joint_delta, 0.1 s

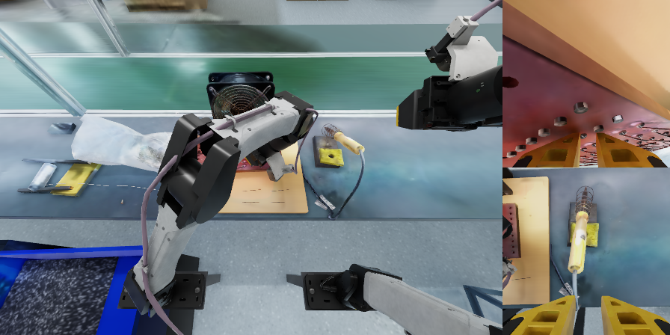R joints -13 77 99 -82 -6 -10, 281 -278 314, 51 -1 -86, -2 -100 0, 17. L joints -42 135 115 -81 -28 89, 362 5 63, 20 45 -87, -74 65 17, 10. Camera 45 4 550, 50 1 -87, 1 -100 -1

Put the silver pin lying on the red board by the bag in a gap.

R500500500500500500501 L535427489513534476501
